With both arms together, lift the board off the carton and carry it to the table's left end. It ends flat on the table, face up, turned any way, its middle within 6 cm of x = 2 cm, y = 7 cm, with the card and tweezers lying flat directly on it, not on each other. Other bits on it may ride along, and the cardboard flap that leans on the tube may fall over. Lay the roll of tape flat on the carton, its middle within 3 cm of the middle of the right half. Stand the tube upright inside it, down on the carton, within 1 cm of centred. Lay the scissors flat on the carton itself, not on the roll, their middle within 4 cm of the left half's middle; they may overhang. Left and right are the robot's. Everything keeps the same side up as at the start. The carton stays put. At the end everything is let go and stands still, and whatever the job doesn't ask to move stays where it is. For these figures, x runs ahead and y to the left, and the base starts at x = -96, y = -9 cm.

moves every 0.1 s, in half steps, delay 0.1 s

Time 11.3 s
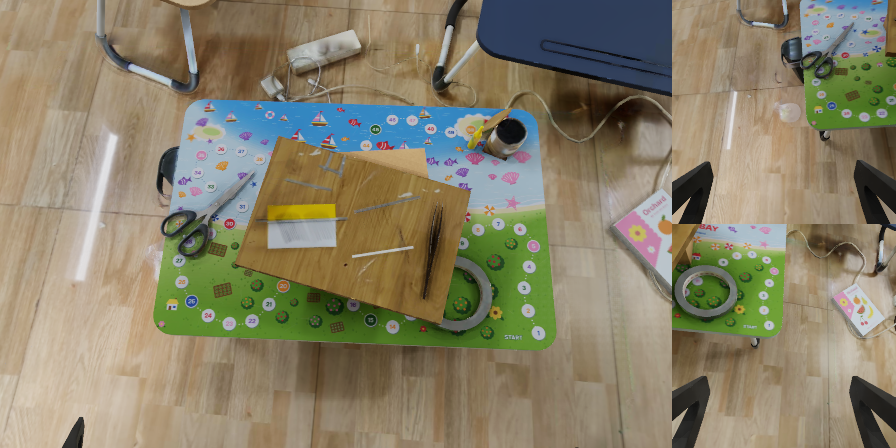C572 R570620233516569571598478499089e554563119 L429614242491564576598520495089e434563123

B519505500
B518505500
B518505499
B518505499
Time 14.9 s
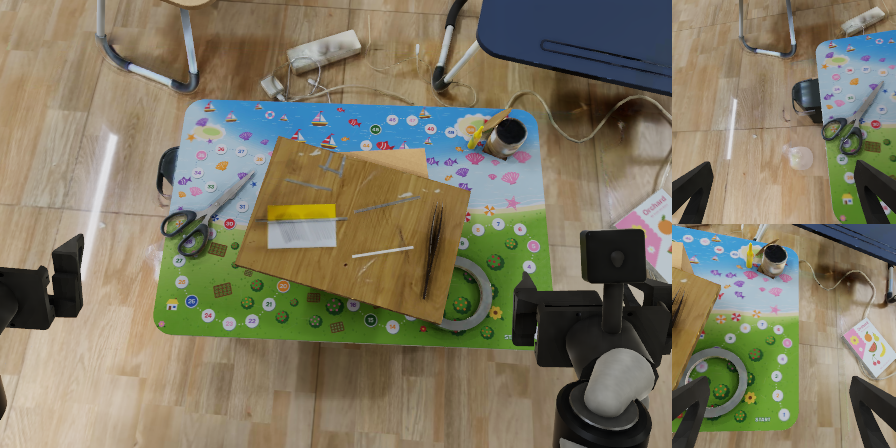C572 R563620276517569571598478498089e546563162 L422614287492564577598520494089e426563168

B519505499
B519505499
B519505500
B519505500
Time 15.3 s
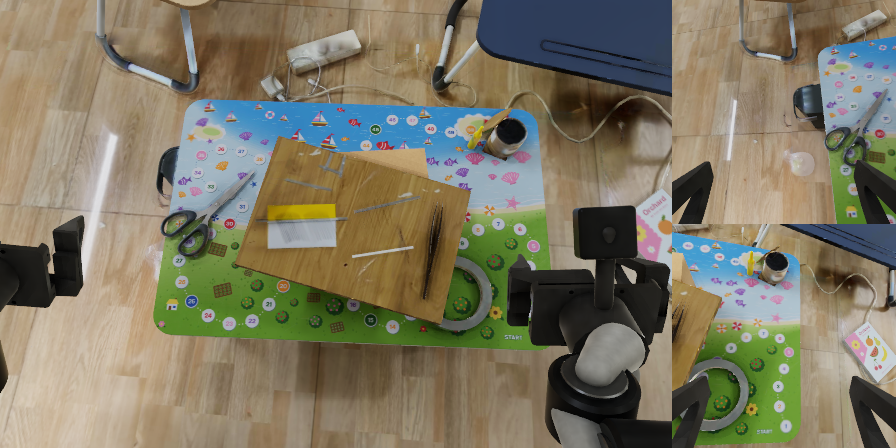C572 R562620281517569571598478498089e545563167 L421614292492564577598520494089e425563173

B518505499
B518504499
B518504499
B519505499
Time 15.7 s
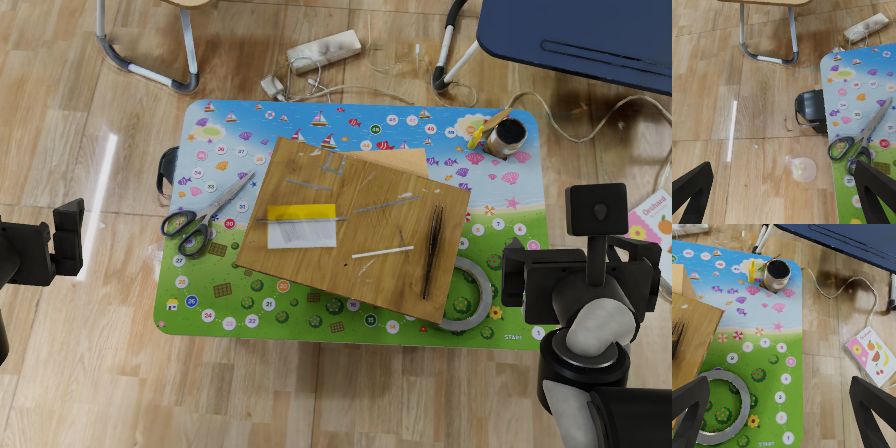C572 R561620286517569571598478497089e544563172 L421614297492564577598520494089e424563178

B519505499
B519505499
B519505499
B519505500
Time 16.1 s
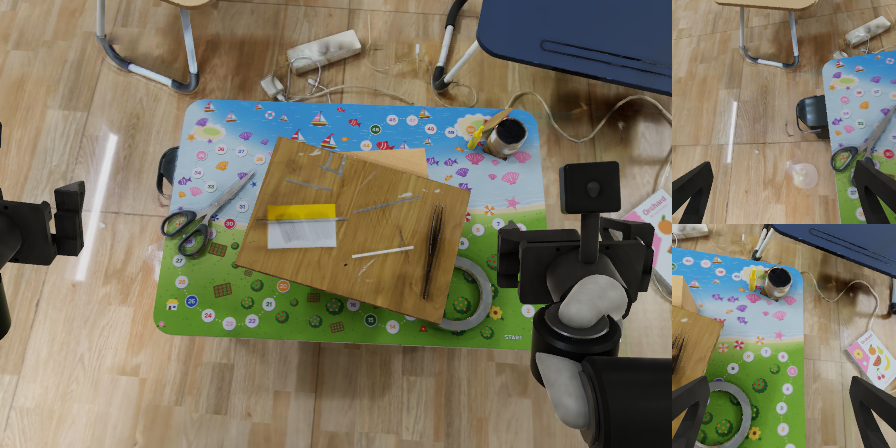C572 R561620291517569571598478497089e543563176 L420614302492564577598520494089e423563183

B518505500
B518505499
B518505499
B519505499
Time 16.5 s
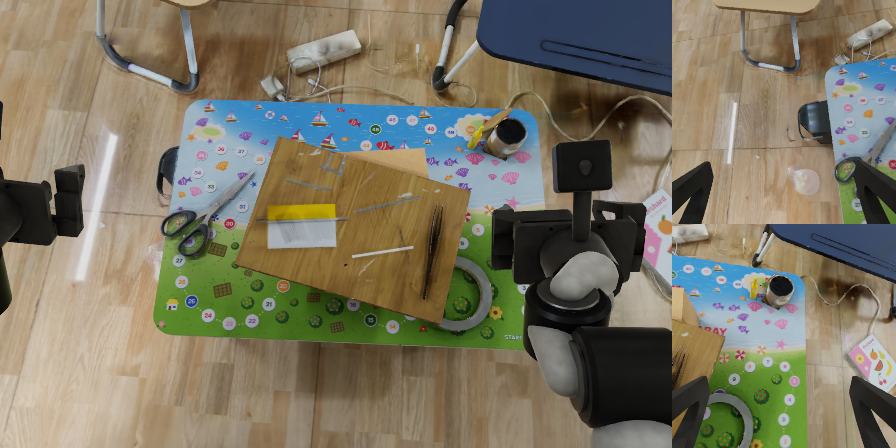C572 R560620296517569571598478497089e542563181 L419614307492564577598520494089e422563188

B514504500
B509503500
hold
hold
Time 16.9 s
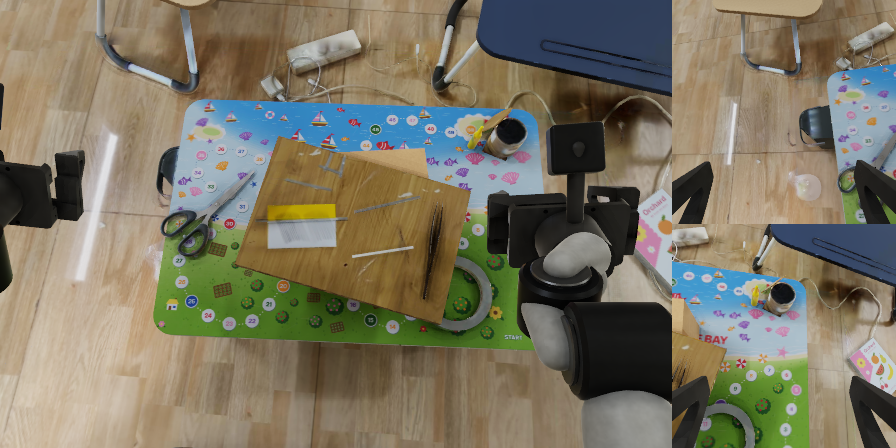C572 R559620299517569571598478497089e541563185 L418614310492564577598520494089e421563192

hold
hold
L508524494498510498460
L516550487496518496460
L515568481494522496466
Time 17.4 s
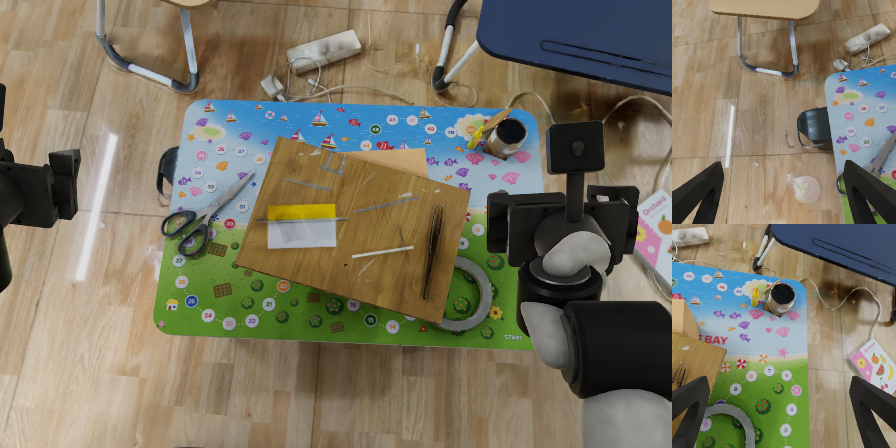C572 R559620299517569571598478497089e541563185 L419616311495564577598519490065e421562192

L521572479494524498486
L519564481496522500500
L517562483496522500500
L521560487496522500500
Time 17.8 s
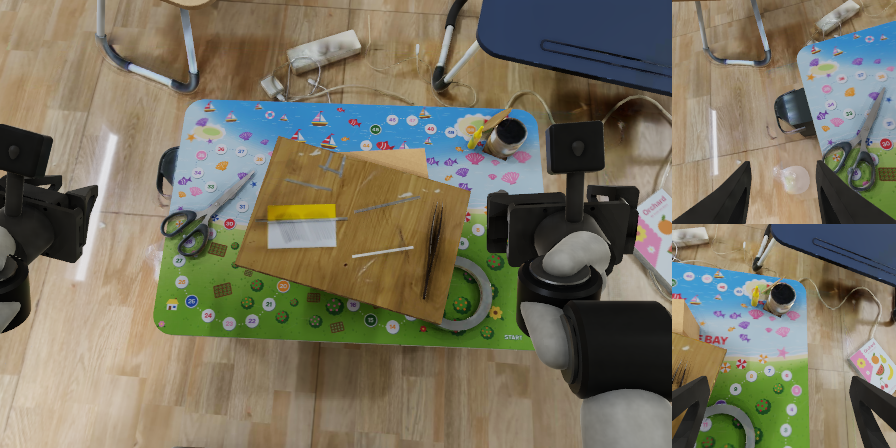C572 R559620299517569571598478497089e541563185 L423631306508567574595516475041e419562192

L519558487496520502500
L523558487496522500500
L530560489494526498500
L526550491494522498500
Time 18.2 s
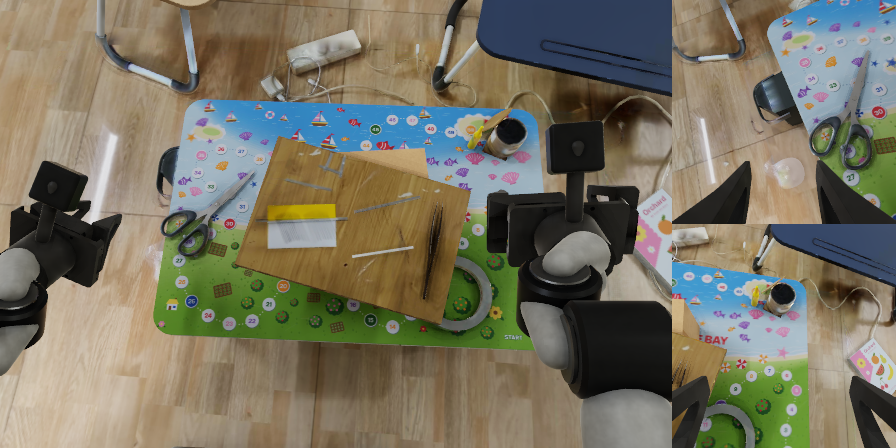C572 R559620299517569571598478497089e541563185 L425645302519570569590516460041e420560197

L526546495494522494500
L520544501496524492500
R500504502 L514540503496520494500
R502516498 L510544498494516494500
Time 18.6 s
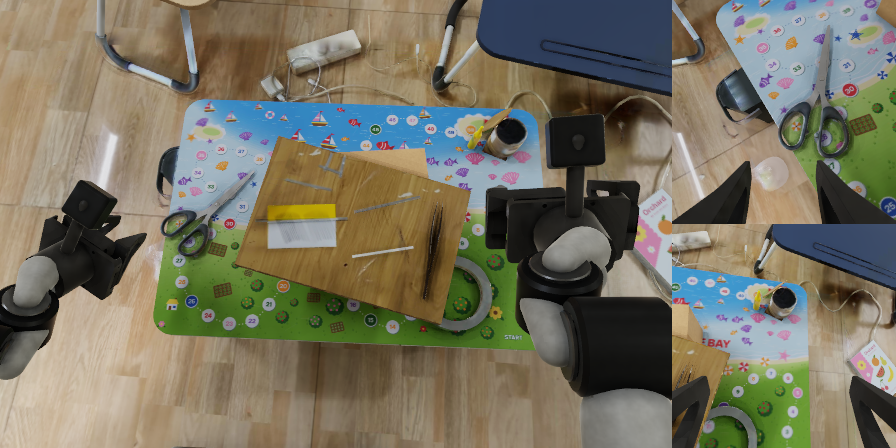C572 R558618300517568571598478497089e542566185 L429655300531572562583512445041e424558206

R502508496 L526538495494516490500
L526530503498516492500
R500492504 L510528502498512494500
R502494500 L508522500498510494500
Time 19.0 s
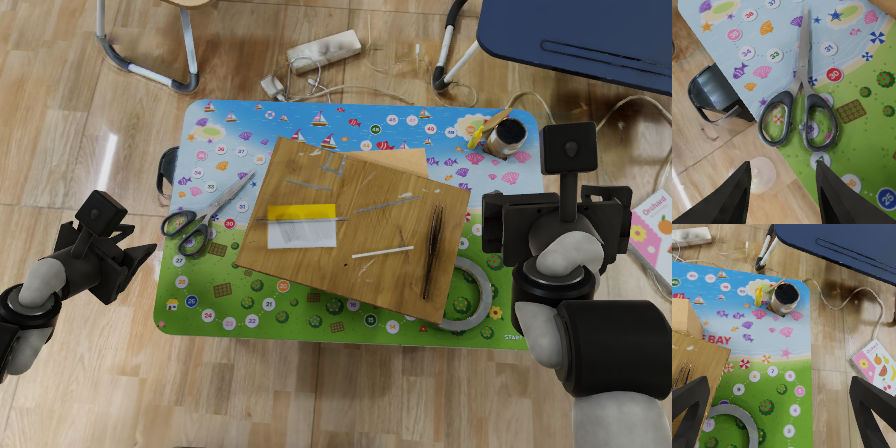C572 R558621300517569571598479498089e543572184 L432661298540573555578505437041e425562210

R502492500 L502518502500508496500
R500492500 L500516502500508498500
R500494500 L504516502498508496500
R500496500 L506514502498508496500
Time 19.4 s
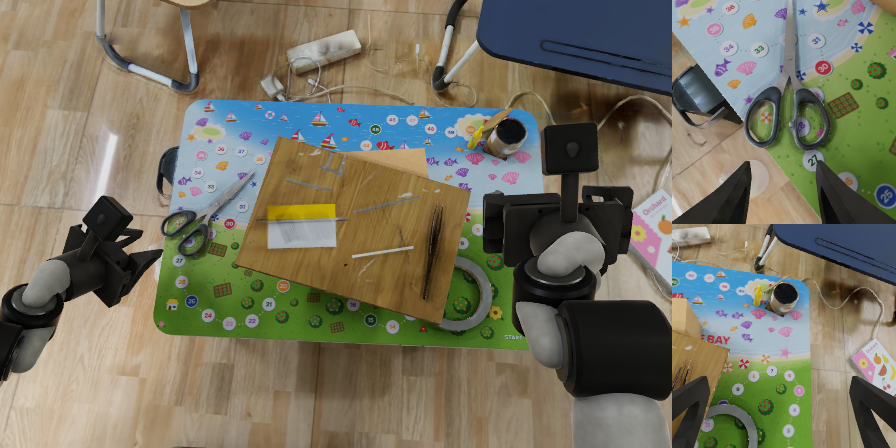C572 R558621300517569571598479497089e543577184 L433665297545573552574502433041e425567210

L502512504500506496500
L502508504
R500496500 L500504502
R500496500
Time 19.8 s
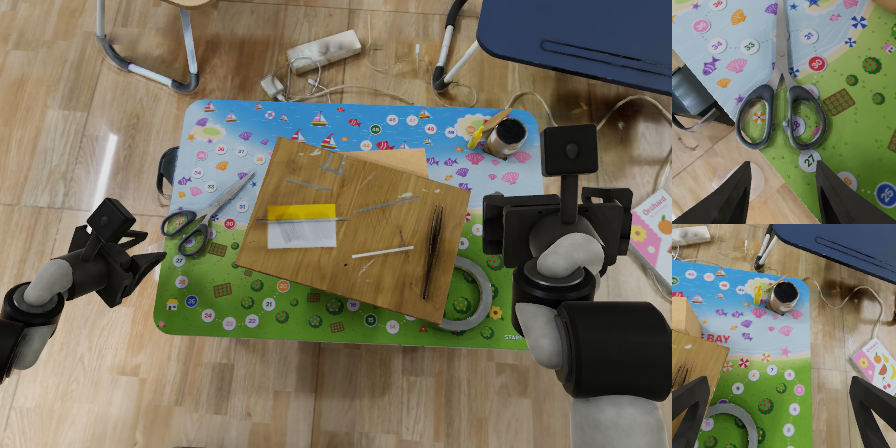C572 R558621299517569570598479497089e544580184 L433667297549572550572500430041e424569210

R500494500 L498498504
L494498506
L498498506
L498498504
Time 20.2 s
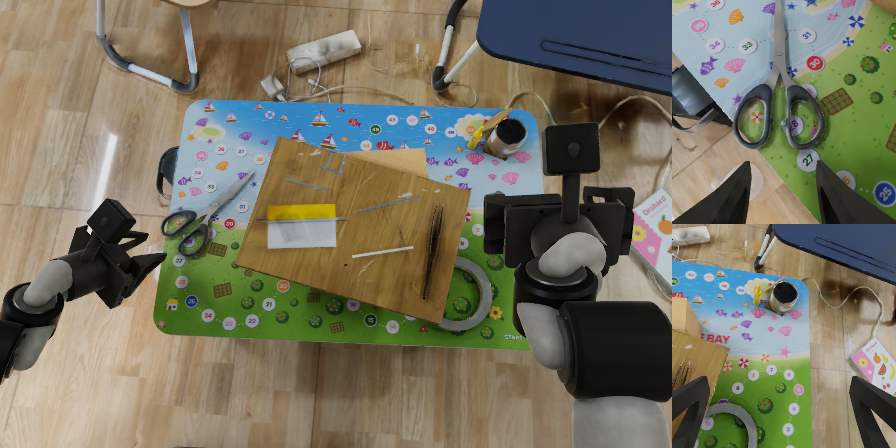C572 R558621299517569570598479497089e544580184 L433667297549572549571500430041e423569210

hold
L502500504
L496502502
hold
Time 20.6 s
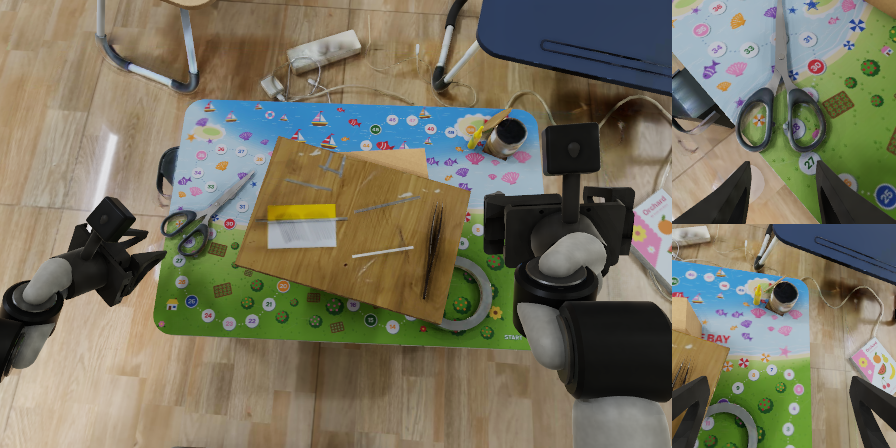C572 R558621299517569570598479497089e544580184 L433666298549572550571500430041e423569210

L502504498
hold
L514512511
L527524523
R500504502 L535530533
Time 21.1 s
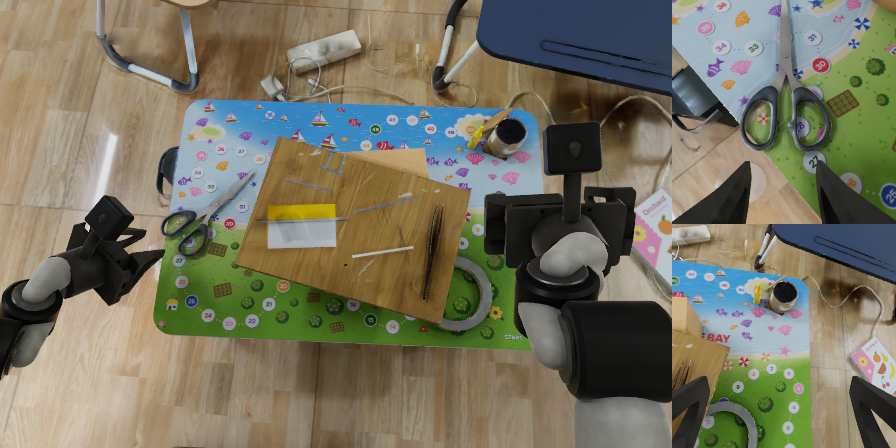C572 R558620299517569570598479497089e544581184 L433667299548572550572500430041e424570211

R498512500 L533530531
R498510498 L523526523
L517526515
R500490502 L513524514
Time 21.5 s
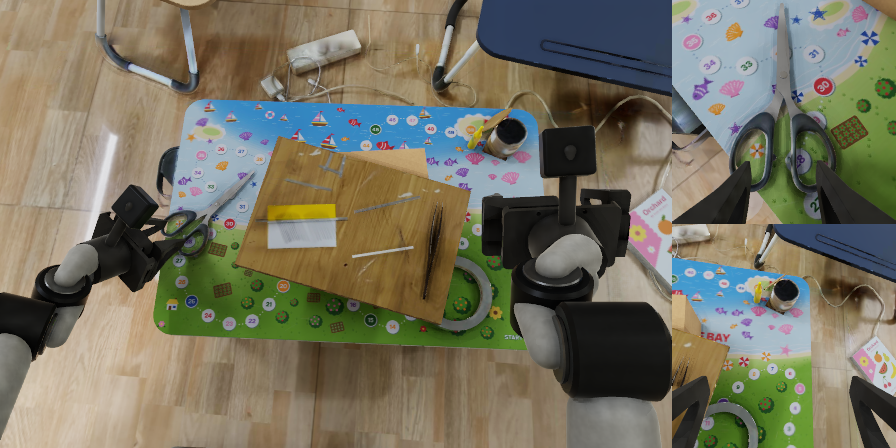C572 R558622299517569570598479497089e545588184 L439671304549572550572500430041e426576213

R500490502 L510518510
R498496500 L506518508
R500498496 L504516506
R500494500 L502516502
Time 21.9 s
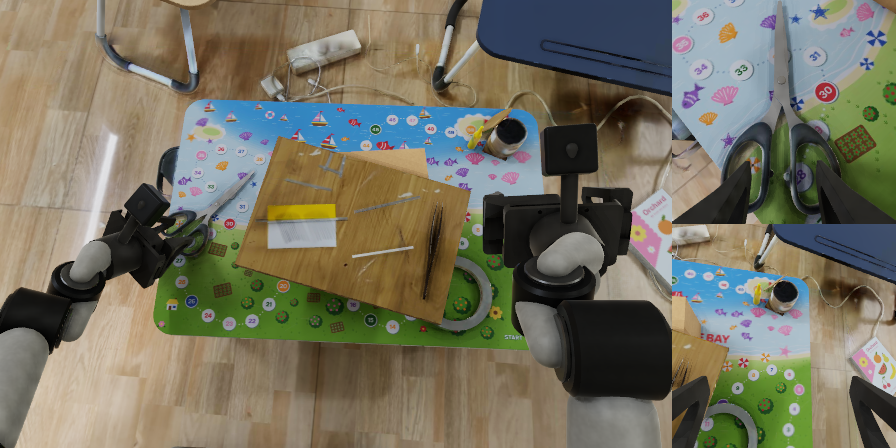C572 R558621299517569570598479497089e546591185 L441674305549572550571500430041e428580214

L502516502
L508518502
L508518502
L506512500500500500460
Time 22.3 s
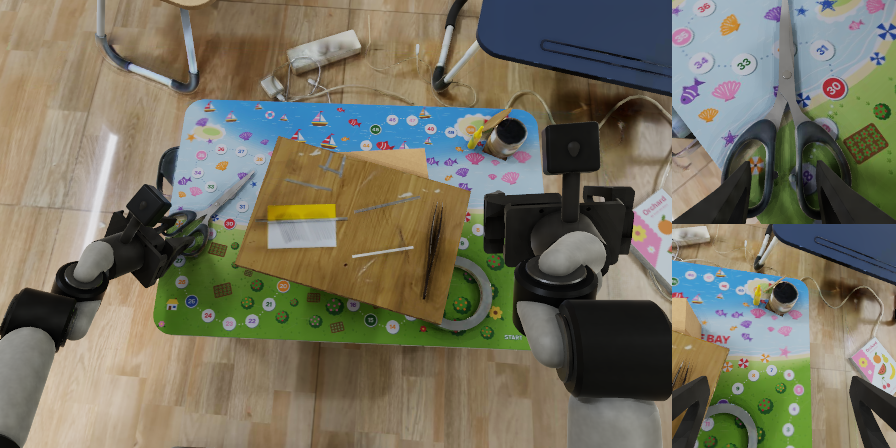C572 R558621300517569571598479497089e546593185 L440677306548572550572501431041e428582214

L504506500500500500460
L498504500500500500474e510502502
L492504500498498502481e512500504
L500504498498500500481
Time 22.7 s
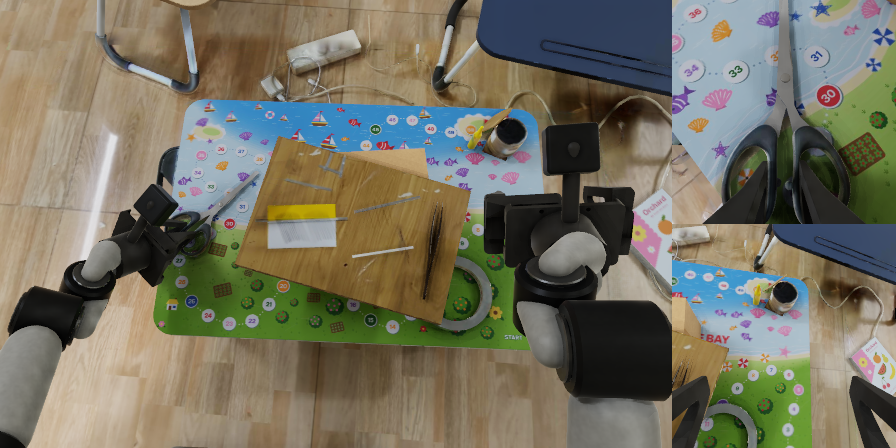C572 R558621299517569570598479497089e547594186 L442677306548572550572501430019e428583214

L504504498500500500481e512502502
L500504498e512502502
Le514502501
L500504498e516502501
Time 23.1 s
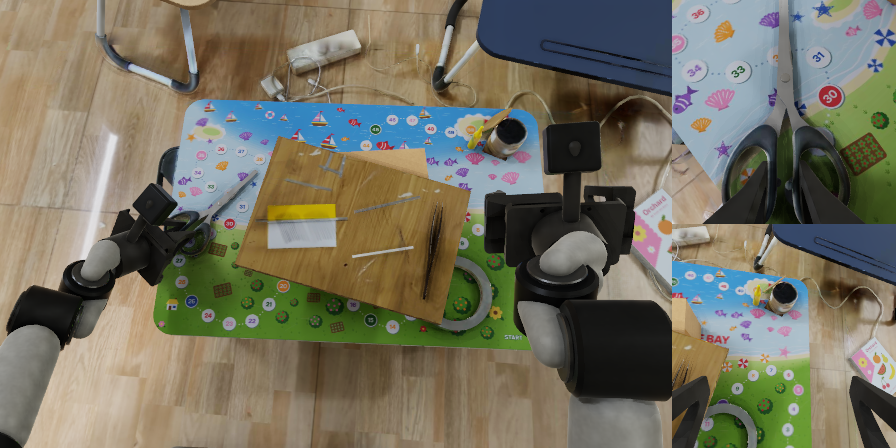C572 R558620300517569570598479497089e547594186 L443677306549571550571501430019e428583214

L494504500e516502501
L496504500e516502501
Le516502501
L504504498e514502501
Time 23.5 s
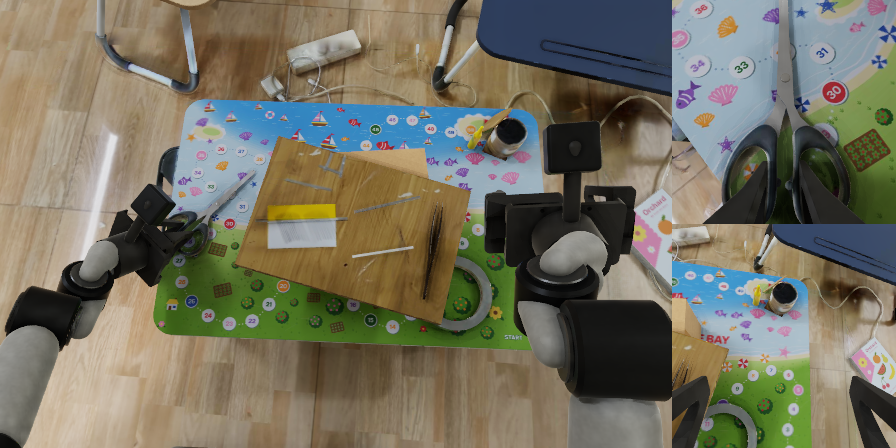C572 R559620300517569570598479497089e547594186 L441677306548572551572501431019e428583214

L502504498e514502501
L502504498e514504501
L502504498e516504501
Le514504501
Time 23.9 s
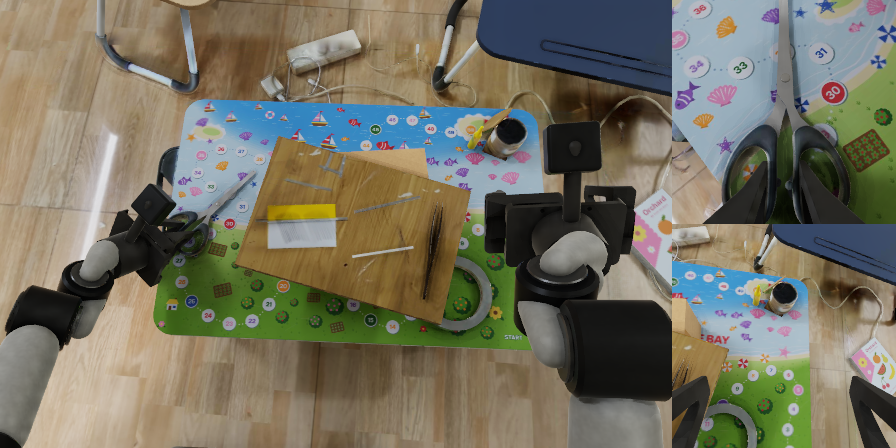C572 R559620300517569570598479497089e547594186 L441677306548572550572501431019e427583214

Le514504501
L500492504514502501490
L500484506528502505490
L492478502518500503490
L486478495500498500490
L488442504494498500490
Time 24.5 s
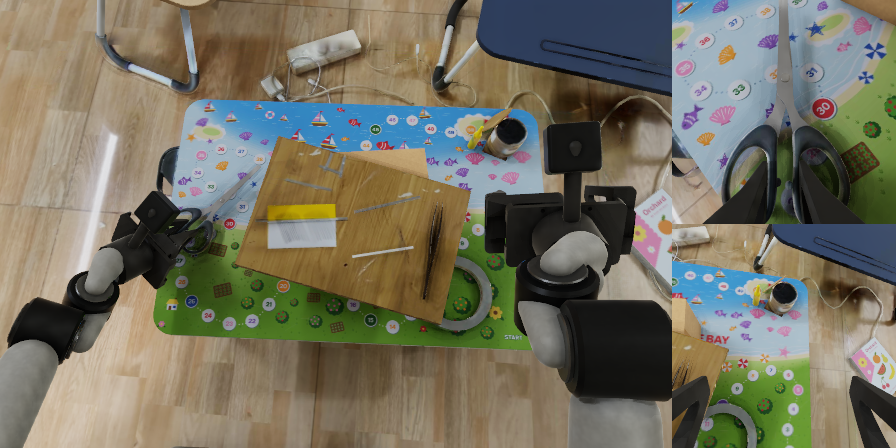C572 R559620299517569570598479497089e547594186 L443674306548567557571508430019e422586208

L497404518494498500490
L499386518492500500490
L493386512488498498490
L508388506490500498490
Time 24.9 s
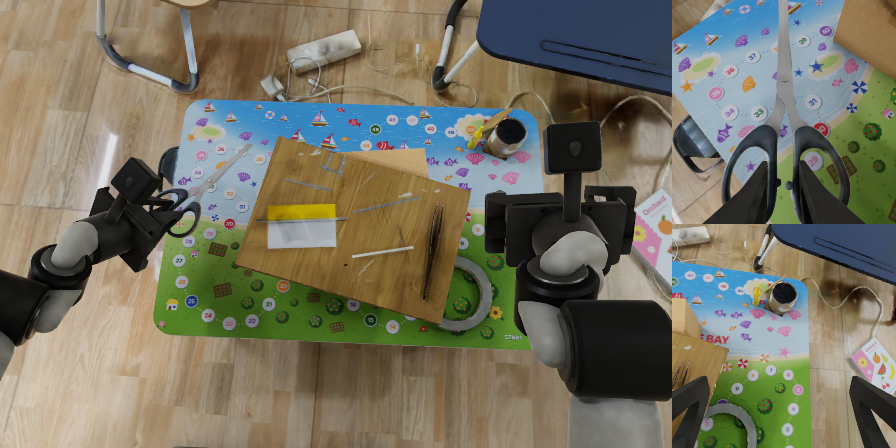C572 R559620299517569570598479497089e547594186 L443655309548570553572503431019e410585202

L524384505
L530406501
L528430499
L516466497
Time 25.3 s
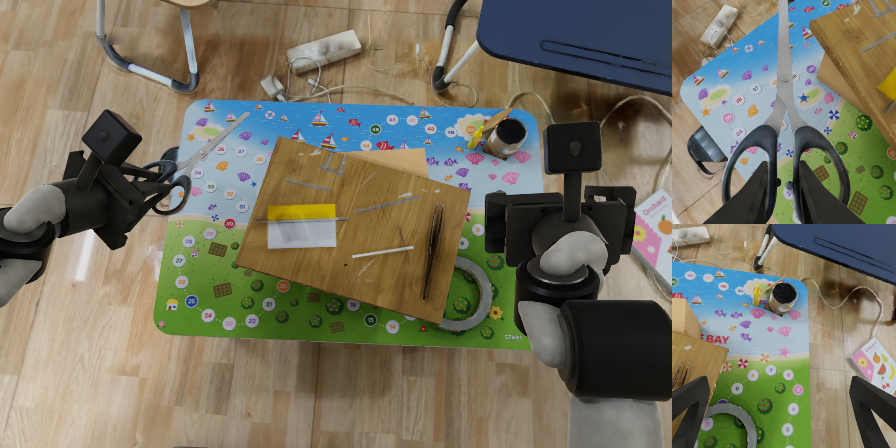C572 R559620299517569570598479497089e547594186 L447634309549571551572501430019e404581201

L504490498
hold
hold
hold
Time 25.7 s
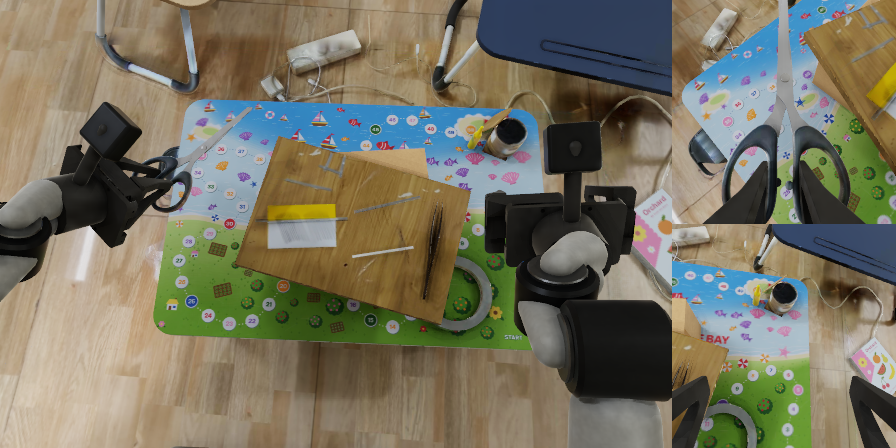C572 R559620299517569570598479497089e547594186 L447632309548571551572501430019e403580201

hold
hold
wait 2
L518508501498502500490e508502508
L562520507496504496490e531506525
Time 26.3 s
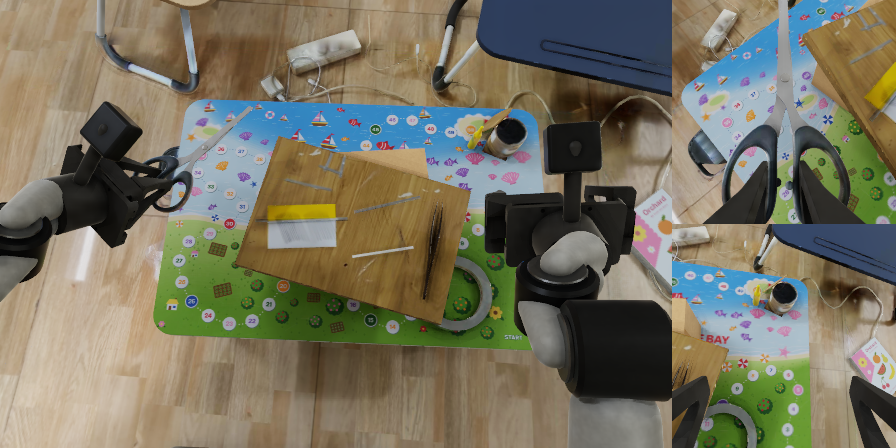C572 R559620299517569570598479497089e547594186 L448632309549571550572501430019e404580202

L621528513496510496490e562508543
L685524513500518496490e590506558
L724506507504524498490e609496566
L732484501508528500490e615482566
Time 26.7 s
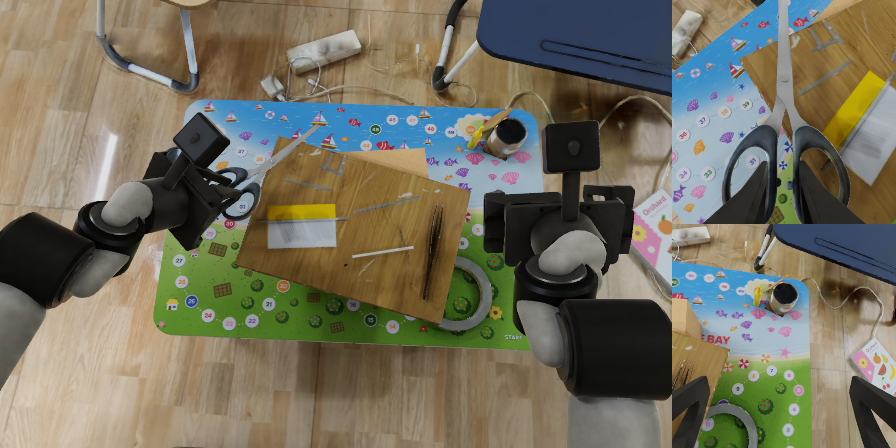C572 R558620300517569570598479497089e547594186 L474639308553573543565497425019e416580210

L714470494512530504490e606472558
L670466491514526505490e588470545
L604472496512516506490e557478526
L542484504506506502490e524490511
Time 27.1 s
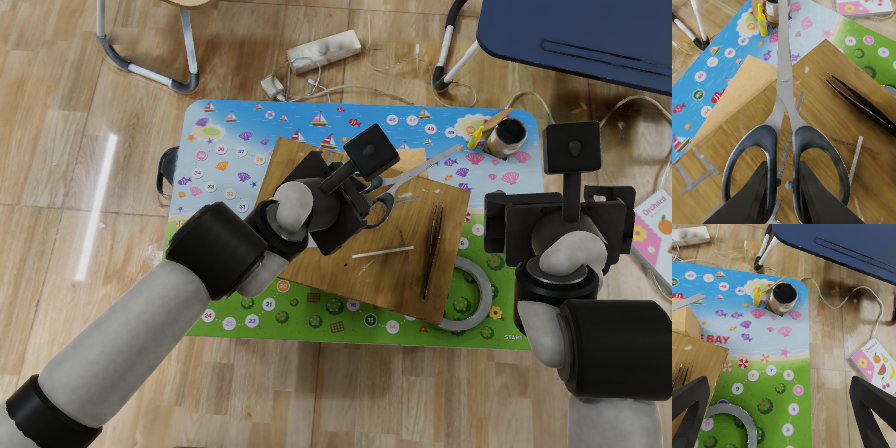C572 R559620299517569570598479497089e547594186 L514635304560572536549502413019e434576220

L500502508
L490506508
L494502508
L496500506
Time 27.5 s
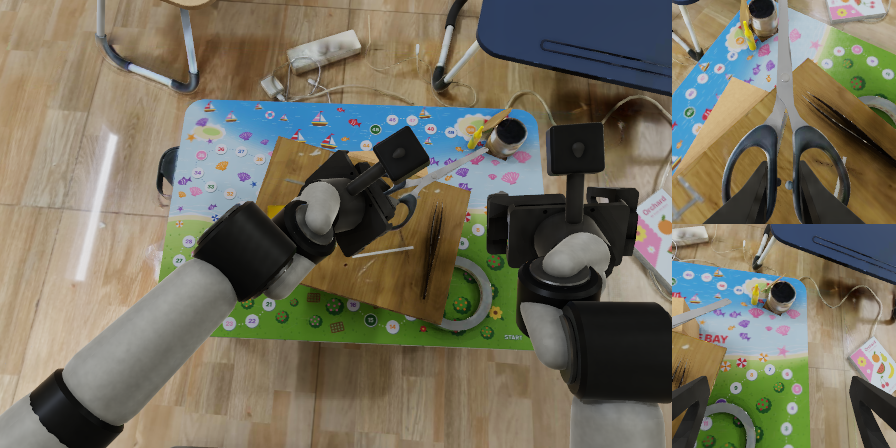C572 R559620299518569570598479497089e547594185 L518634304560572536548504412019e437575221

L498500504
hold
hold
hold
hold
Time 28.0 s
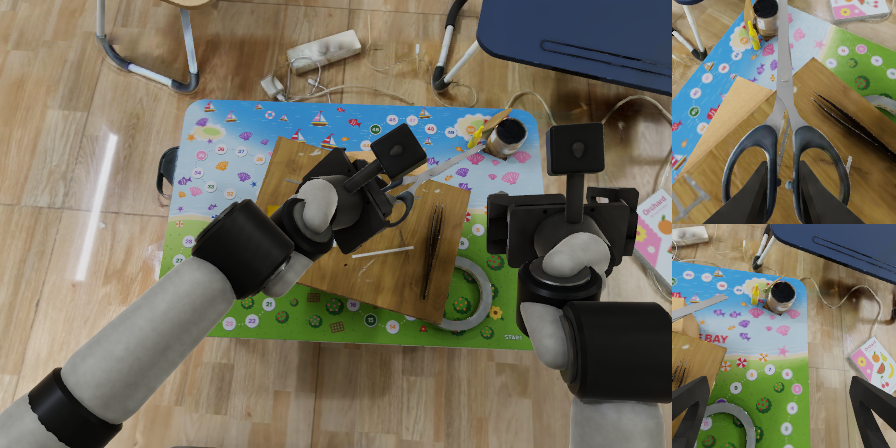C572 R559620299517569570598479497089e547594185 L517634305559572536548505412019e437575221

hold
L496524500
L492542500
L488554499
L498546494
L502534494
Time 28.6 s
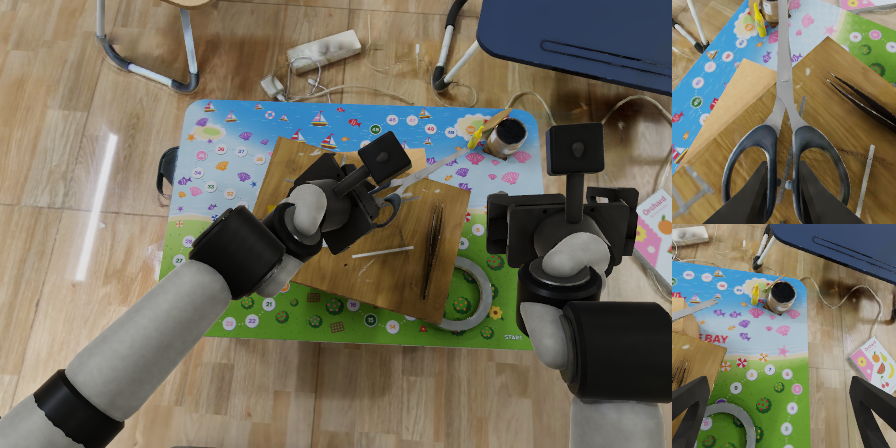C572 R559620299517569570598479497089e547594186 L514641306558572537548506413019e438575221

L504518496
L502516498
L504518498
L502520496
